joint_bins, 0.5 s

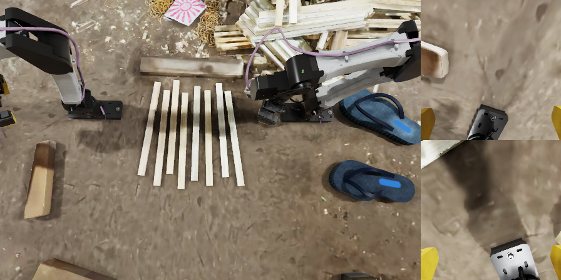R joints 98 63 47 -70 6 27, -6 -232 120, 9 7 -99, 94 -34 6, 94. L joints 102 70 63 -76 -1 -10, -45 600 170, -3 10 -99, 92 38 1, 94. Camera -307 -29 873, 22 -1 -97, 1 -100 1

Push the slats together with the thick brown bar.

157 184 137 167 114 115 255 193 147 126 144 129 119 255
